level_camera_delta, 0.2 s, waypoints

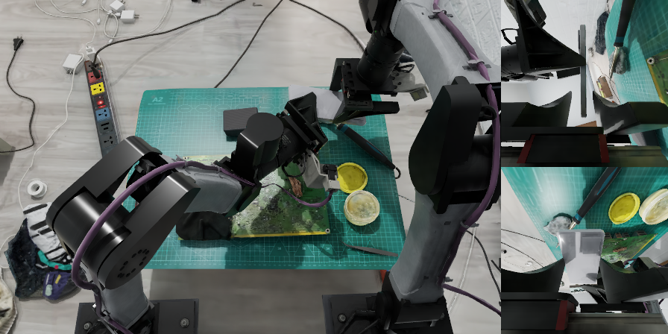R 165 591 413, -7 100 -3, 0 -3 -100, 72. L 102 581 400, 74 21 64, -25 97 -2, 45. Camera 721, -2 91 42, 100 2 0

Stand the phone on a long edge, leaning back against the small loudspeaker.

R500500500500500500460 L500500500500500500495
